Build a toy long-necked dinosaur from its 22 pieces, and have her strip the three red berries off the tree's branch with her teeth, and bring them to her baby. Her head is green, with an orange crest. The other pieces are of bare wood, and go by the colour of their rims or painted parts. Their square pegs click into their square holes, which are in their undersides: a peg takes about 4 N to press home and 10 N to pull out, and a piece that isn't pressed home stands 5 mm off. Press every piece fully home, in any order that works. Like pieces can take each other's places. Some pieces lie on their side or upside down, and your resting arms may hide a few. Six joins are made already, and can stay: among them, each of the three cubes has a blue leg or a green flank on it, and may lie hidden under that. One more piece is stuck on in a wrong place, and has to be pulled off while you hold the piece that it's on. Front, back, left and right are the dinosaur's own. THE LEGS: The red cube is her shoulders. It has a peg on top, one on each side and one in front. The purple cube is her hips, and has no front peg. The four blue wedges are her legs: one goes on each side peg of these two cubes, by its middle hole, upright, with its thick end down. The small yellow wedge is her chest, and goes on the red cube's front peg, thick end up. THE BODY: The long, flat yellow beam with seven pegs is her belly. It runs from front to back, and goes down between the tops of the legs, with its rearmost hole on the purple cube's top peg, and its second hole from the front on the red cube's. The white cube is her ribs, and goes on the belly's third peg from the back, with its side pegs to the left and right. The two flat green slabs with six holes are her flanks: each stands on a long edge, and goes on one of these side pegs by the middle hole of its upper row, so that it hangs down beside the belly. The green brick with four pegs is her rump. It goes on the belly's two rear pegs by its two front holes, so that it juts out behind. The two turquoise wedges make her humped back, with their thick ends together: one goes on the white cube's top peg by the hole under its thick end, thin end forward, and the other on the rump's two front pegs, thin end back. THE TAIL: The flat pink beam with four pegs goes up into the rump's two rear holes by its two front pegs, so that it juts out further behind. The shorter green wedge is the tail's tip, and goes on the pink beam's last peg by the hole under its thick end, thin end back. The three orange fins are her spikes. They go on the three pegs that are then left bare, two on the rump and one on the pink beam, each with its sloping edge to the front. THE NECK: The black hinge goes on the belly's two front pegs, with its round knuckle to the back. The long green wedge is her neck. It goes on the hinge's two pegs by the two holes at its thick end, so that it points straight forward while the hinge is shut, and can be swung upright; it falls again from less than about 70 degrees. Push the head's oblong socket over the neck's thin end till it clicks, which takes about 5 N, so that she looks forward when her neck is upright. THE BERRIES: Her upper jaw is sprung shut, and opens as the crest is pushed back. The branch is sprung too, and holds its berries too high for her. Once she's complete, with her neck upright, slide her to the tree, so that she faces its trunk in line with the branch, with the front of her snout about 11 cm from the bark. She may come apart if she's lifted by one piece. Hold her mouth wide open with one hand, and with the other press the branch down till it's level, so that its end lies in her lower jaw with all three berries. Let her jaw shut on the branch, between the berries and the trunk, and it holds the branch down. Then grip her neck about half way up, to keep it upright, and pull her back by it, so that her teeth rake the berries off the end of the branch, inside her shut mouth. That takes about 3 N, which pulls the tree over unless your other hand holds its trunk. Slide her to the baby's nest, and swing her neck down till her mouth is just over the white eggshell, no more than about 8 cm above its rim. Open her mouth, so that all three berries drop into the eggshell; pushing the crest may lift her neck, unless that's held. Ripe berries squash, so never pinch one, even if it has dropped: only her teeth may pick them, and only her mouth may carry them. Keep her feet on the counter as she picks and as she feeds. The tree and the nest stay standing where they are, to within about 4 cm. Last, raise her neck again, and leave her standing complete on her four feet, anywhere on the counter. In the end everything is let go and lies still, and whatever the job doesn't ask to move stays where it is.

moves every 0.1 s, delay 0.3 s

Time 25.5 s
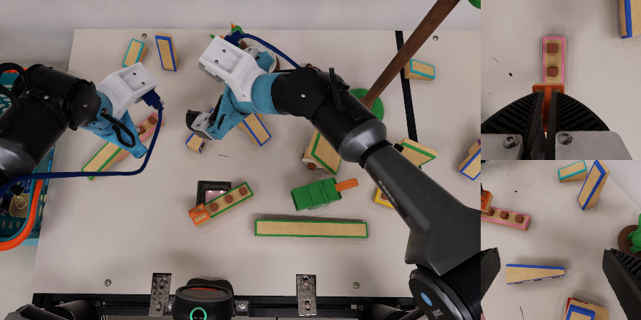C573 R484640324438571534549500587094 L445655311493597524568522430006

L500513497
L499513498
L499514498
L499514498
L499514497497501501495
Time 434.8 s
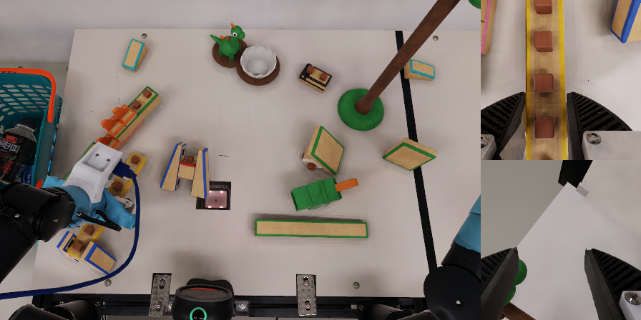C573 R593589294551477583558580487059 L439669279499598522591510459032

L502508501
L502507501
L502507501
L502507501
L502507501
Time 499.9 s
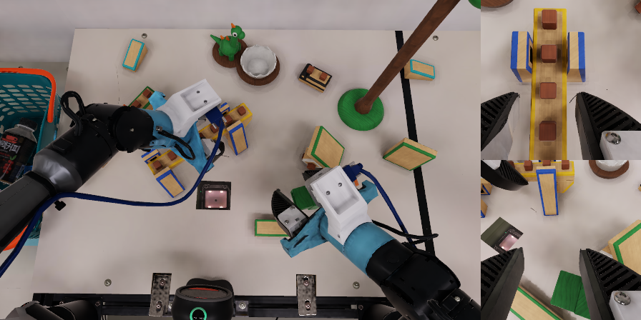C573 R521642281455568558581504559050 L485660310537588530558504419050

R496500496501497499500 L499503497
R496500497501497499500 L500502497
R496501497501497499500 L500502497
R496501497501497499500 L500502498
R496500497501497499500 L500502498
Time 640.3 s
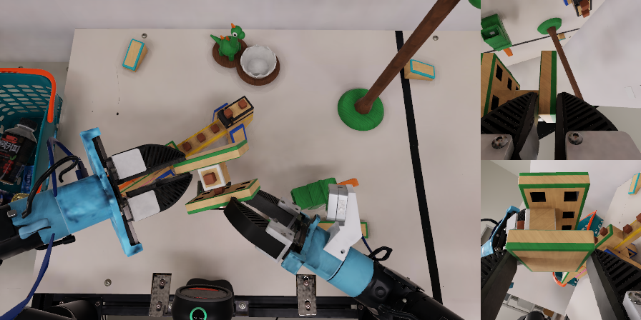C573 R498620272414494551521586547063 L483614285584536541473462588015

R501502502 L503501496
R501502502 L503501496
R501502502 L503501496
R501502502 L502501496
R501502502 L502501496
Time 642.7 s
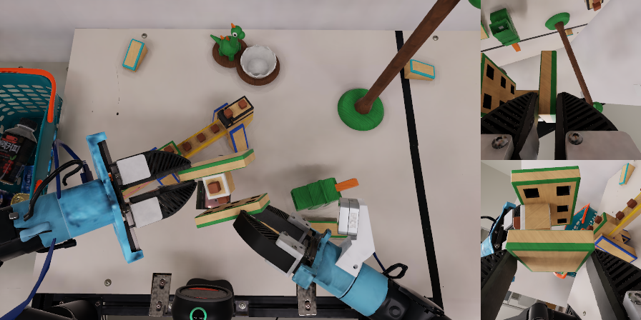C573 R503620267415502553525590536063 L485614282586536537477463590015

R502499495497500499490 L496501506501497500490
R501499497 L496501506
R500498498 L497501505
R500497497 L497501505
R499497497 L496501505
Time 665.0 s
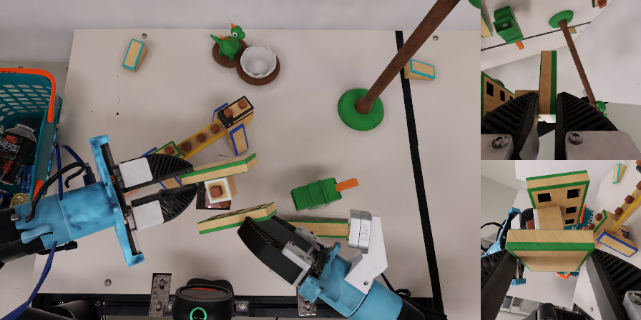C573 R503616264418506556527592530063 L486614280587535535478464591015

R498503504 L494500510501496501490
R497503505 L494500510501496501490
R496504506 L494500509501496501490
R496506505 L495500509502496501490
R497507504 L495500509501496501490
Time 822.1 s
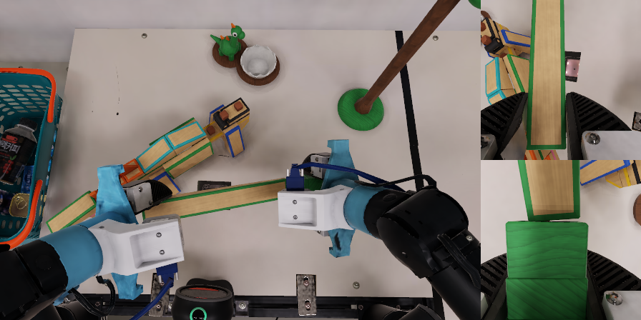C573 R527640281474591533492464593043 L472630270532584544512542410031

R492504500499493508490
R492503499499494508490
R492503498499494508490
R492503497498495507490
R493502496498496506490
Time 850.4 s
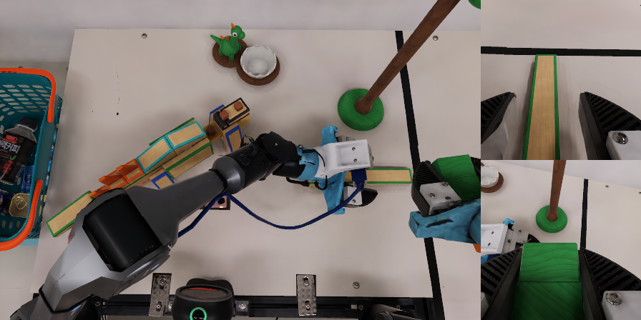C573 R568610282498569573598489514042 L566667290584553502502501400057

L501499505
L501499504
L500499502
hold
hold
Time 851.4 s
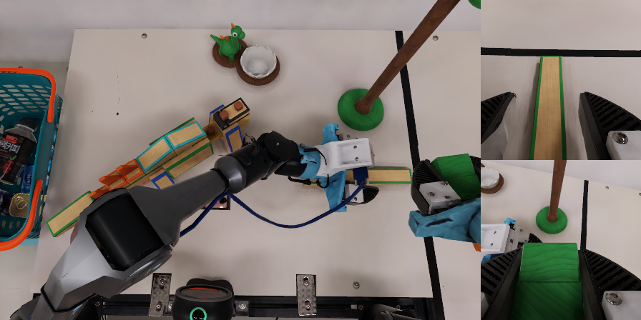C573 R568610282497568573598489514042 L569668292584553505504504400057

L508504500
L508504501
L508504501
L508504500
L508504500
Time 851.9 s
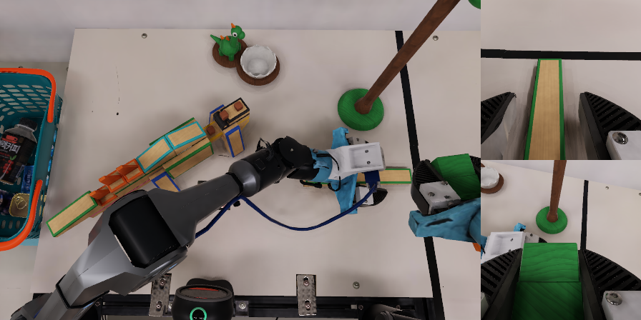C573 R568610282497568573598489514042 L573671291584554505504503400057

L507503500
L504502500
L502501501
L501500501500499500460
L500499501500499500460
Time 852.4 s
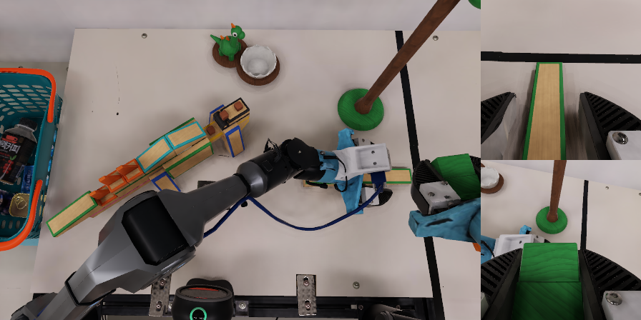C573 R568610282497568573598489514042 L575673291584554505504503400057

L500499500500500500460
L500500500500500500469
L500499500500500500469
L500499500500500500469
hold
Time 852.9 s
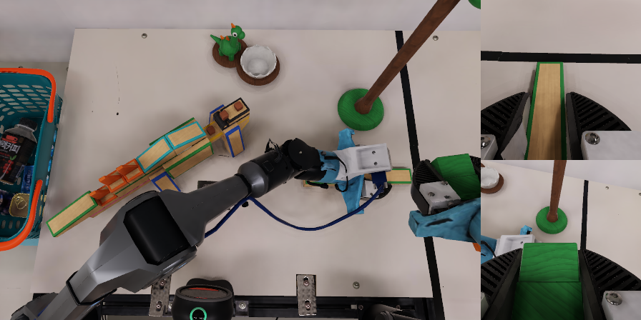C573 R568610282497568573598489514042 L576673291584554506505503400031

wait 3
L500487500
L500475500
L489467499501499500490
L479460498503499499490
L475461499504499499490
R494497501500496499490 L471465501505499500490
R489495502500492498490 L467469503504498500490
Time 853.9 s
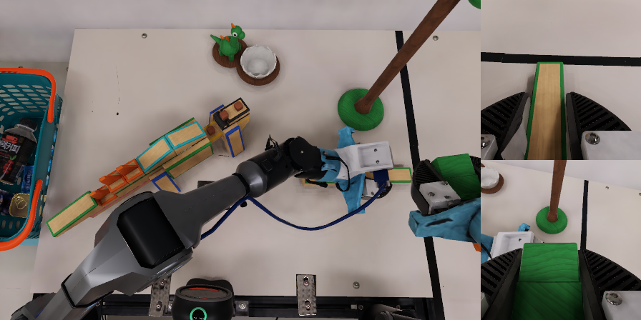C573 R568610282497568573598489514042 L572665290583555506505504400031

R485492503501489497490 L463470503505498501490
R487493502500491498490 L473478504504498500490
R485495503500489497490 L473479503504498500490
R483496503499487497490 L469479502505498500490
R480496504499484496490 L463476500505498501490
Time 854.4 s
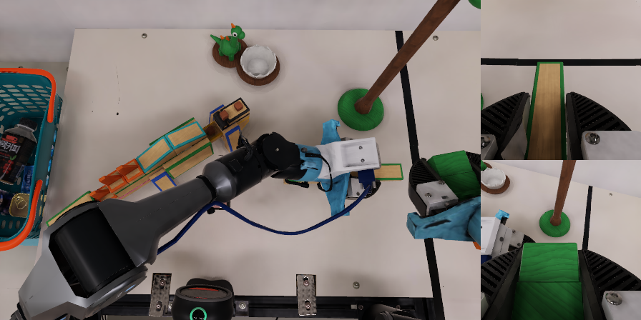C573 R565608283494567574597486521042 L561654290582556510507508401031

R484496502499488498490 L473480502504498500490
R484498502500488498490 L472480503504498500490
R483500503500486497490 L466481502504498501490
R481500504500484496490 L460480500505498501490
R486501502499488497490 L471484500504499501490
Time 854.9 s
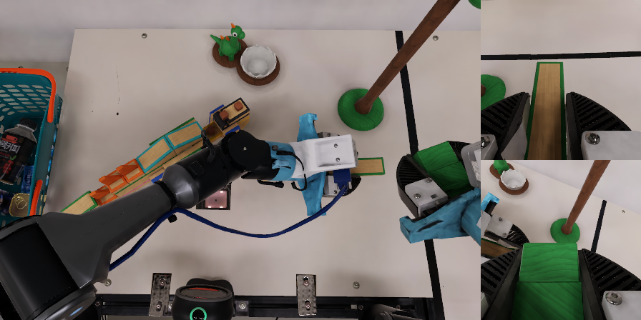C573 R559606284485566573591481536042 L550647290582556514508513401031

R487501502499488497490 L470484500504500500490
R485502502499486497490 L466485498504500501490
R482503504499484497490 L460483495505500501490
R486502502499488498490 L471487496504500501490
R486503502500488498490 L471487496504500501490
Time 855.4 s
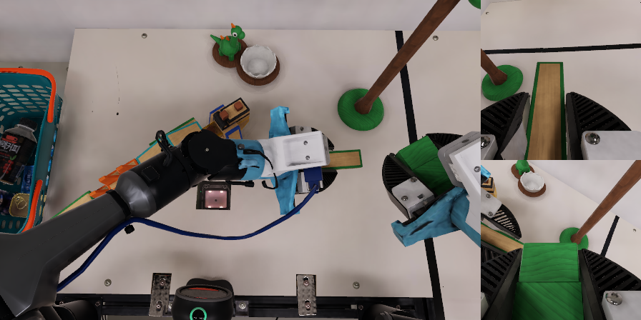C573 R554607286475567570582476552042 L536641291580556519511518402031

R484504502500487497490 L466487496504500501490
R482506503500484497490 L460485495504500501490
R486506502499488498490 L470488496
R484507501499487498490 L470488496503500501490
R482509501499486497490 L466488495504500502490
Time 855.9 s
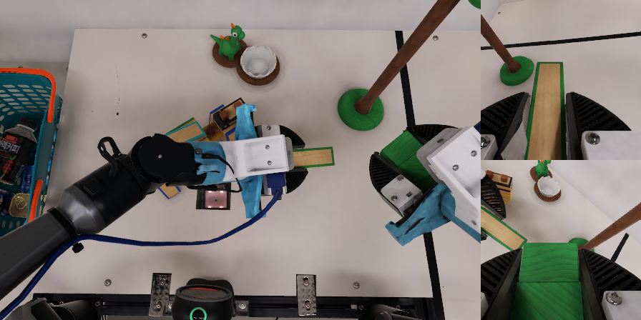C573 R549608288467567567571471564042 L522634290579556524512525404031

R479510501499484497490 L460486495504500502490
R483508500498488498490 L471490496
R483509501498488498490 L471489496503499501490
R481510501499486498490 L467488496503499501490
R478510502500483497490 L461485495504499502490
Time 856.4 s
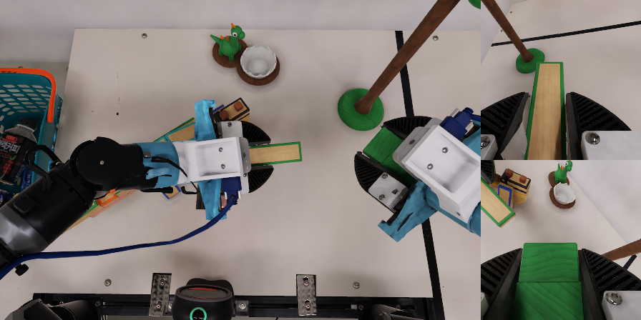C573 R544610290459568561558468575042 L508628291578556529513532406031

R483507501500487498490 L472489496503499501490
R481507501500488498490 L473486497504499502490
R478508502500486497490 L471483497504499502490
R475509503500484497490 L466478497505499502490
R469509504501481496490 L476482498504499501490
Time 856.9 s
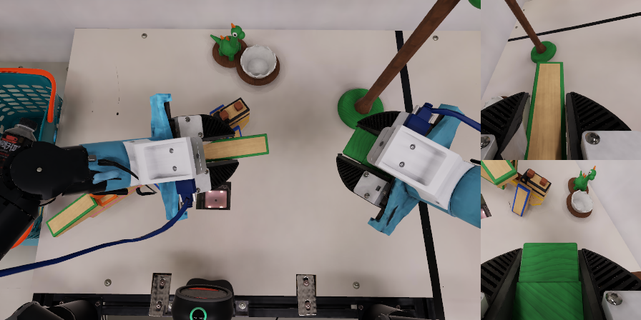C573 R537615291452570552542466584042 L495622291576555535514538409031

R463508504502478496490 L488489498
R458507504502477495490 L497495497
R459506503502479496490 L499497498
R466504502501483497490 L500497499
R473503500501488497490 L500497499
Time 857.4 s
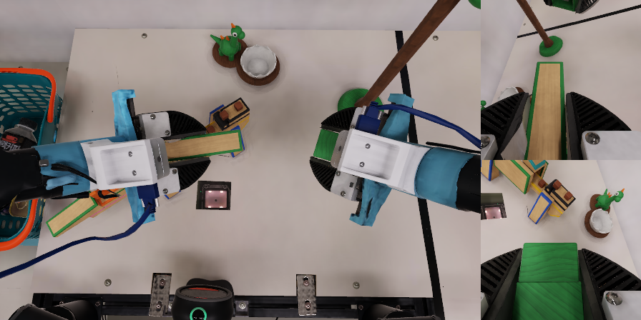C573 R526619292444573539517464592042 L488618290574555537514542410031

R477501499501491498490 L500497499
R480500499500493498490 L500497498
R483500499500494498490 L500497499
R486500499500496499490 L500497499
R488500499500497499490 L500497499
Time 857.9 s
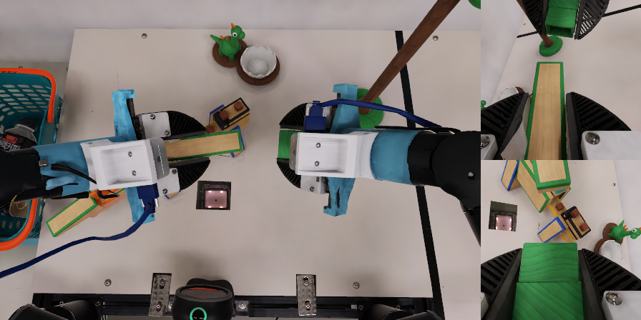C573 R514621293441575530499462592042 L488618290574555538514542410031

R489500499499497499490 L500497499
R490500499499497499490 L500497499
R490500499499497499490 L500497499
R492500499 L500497499
R495500499 L499497499
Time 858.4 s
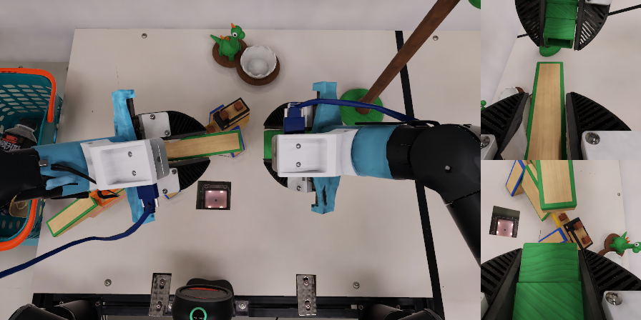C573 R510621293440575528494461592042 L488618290574555538514542410031

R497499499 L499498499
R498499499
R498499499
R497500499
R497500499
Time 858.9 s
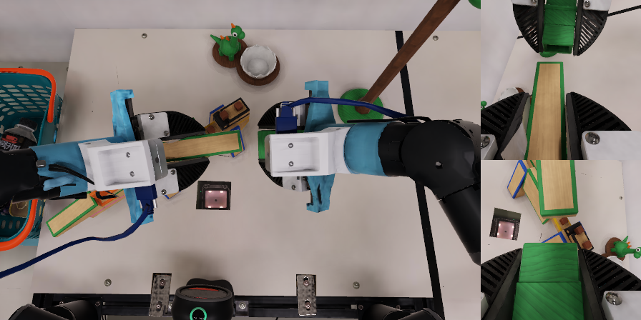C573 R508621293440575527493461592042 L487617290575555537514542410031

R498500499
R498499499
R498499499
R498499499
R498500499
R498500499
R499500498
R499500498
R498498497499498504490
R498496495498496507490
R496497495498496506490
R495499493498497504490
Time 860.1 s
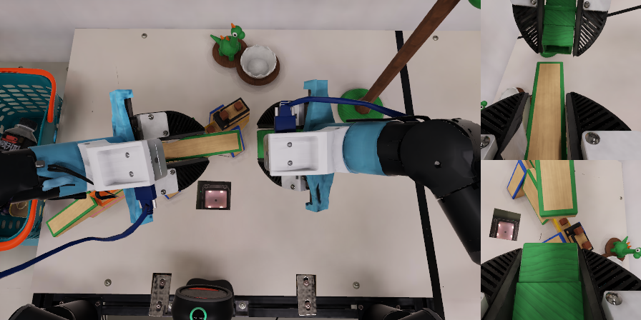C573 R508621293440575527493461592042 L487617290575555538514542410031

R493501492498498502490
R493502493498498501490
R493501494
R493501495
R493501496
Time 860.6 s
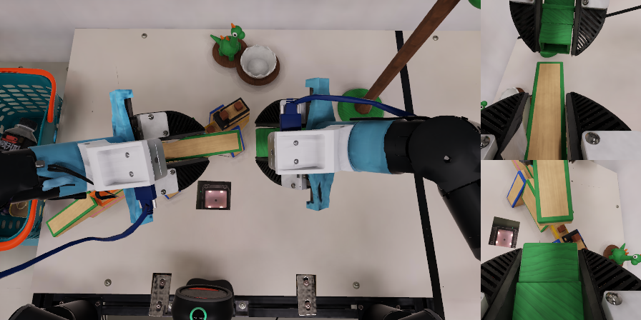C573 R507619293435572526493461592042 L487617290575555538514542410031

R493501496
R492501496
R492501496
R494501497
R495501499
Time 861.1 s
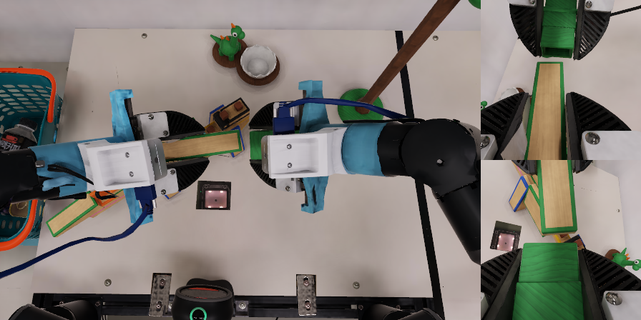C573 R504619292434571525492461592042 L487617290575555538514542410031

R495501500
R495501500
R494500499
R493499499
R494499500
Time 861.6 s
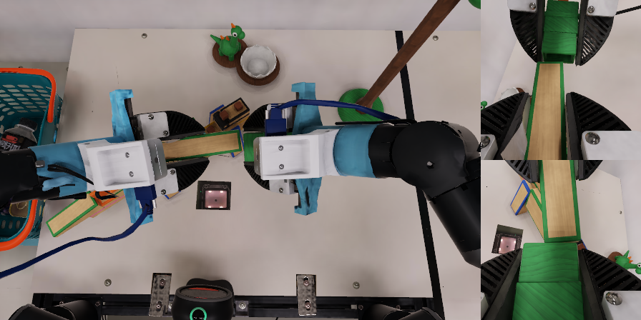C573 R503620291434571525492461592042 L487617290575555538514542410031

R496500502
R497501503
R496501503
R497501504
R497501504
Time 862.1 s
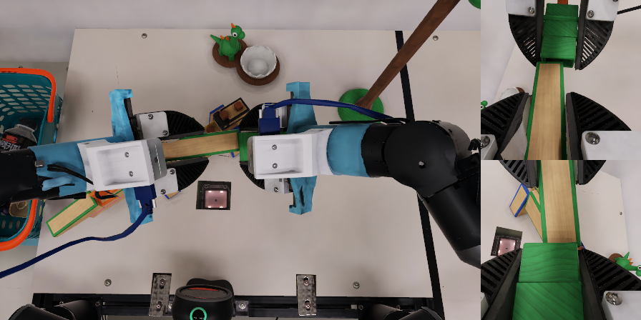C573 R501620292435572525493462592042 L487617290574555538514542410031

R497501504
R496501504
R496501504
R497501504 L502499499
R497500503 L502499499
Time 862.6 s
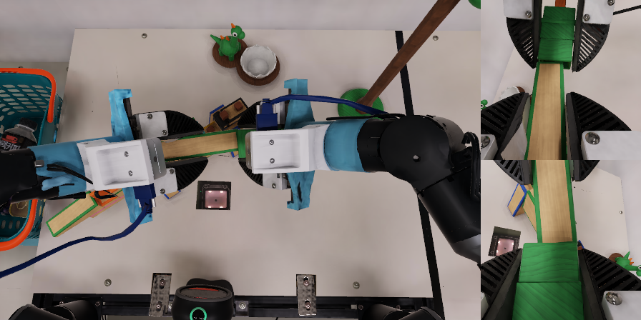C573 R501621294435572524493462592042 L487617290574555538515542410031

R497500502 L502499499
R497499501 L502499499
R498500501
R498500501
R497500500
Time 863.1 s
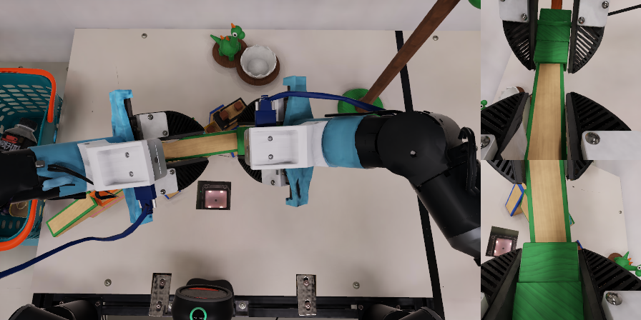C573 R501621294435572525493462592042 L487617290574555538514542410031

R497500500
R497500500
R498500501
R498500501
R498500501
R497500500
R497500500
R498500500
hold
R504500500499499503490
R509500500499498505490
R509499495499498505490
R508498490
R505497490 L498502501
R502498490 L498501501
R501498492 L498501501
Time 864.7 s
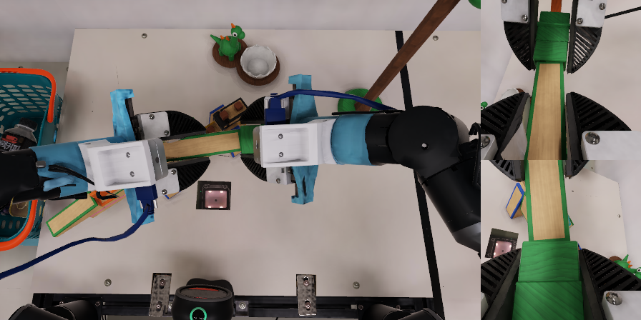C573 R503620294431569524493461592042 L488617290575555538514542410031

R499498492 L498501502
R497498492 L498501502
R496498493 L498501502
R496498494 L498501502
R494498494 L498501502
R493498495 L498501502
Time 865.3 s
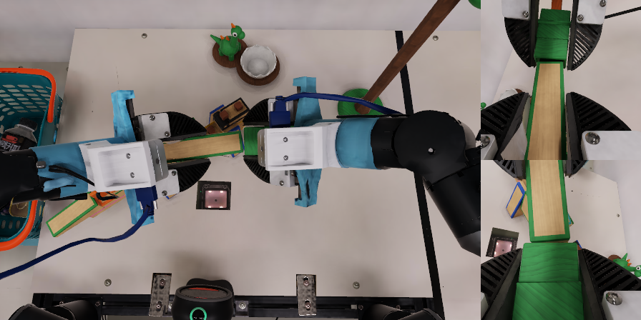C573 R502620294431569524493461592042 L488617290575555537514542410031

R495498497 L498501502
R496498497 L498501502
R497499497 L499501501
R497500498 L499501501
R497500498 L499501501
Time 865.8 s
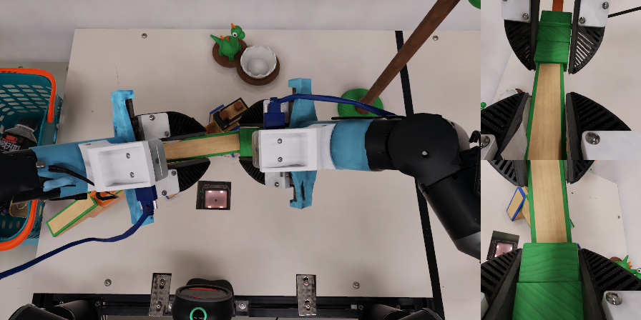C573 R501620294431568524494461592042 L488617290575555537514542410031

R497501499 L499501501
R497501499 L499501501
R497501500
R497501500
R498501500
R498501500
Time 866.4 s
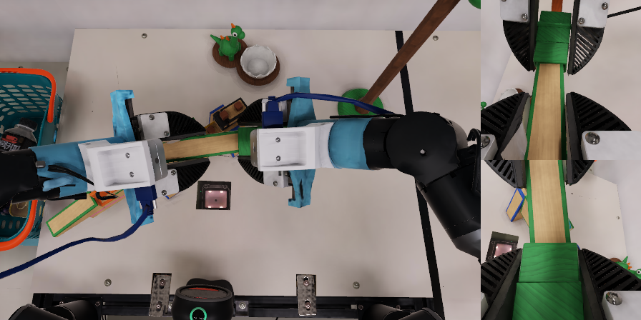C573 R501620294431568524493461592042 L488617290575555537514542410031

R498501499
R499501499
R499501499
R499501499
R498501499
R499501499
hold
hold
hold
R499500499
R499500499
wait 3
R505500498
R511500498
R511499493
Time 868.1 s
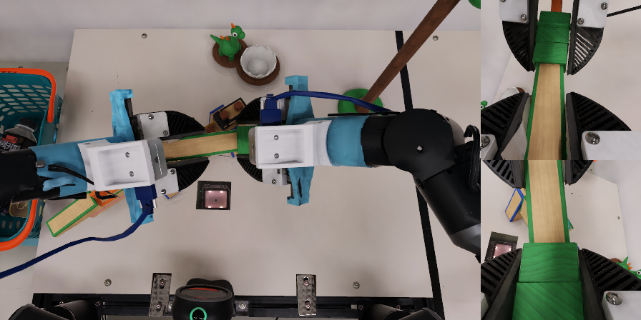C573 R500620294431568523493462592042 L487617290574555538514542410031

R509497488
R506496488
R504496490
R503498493
R501499495
R500499495
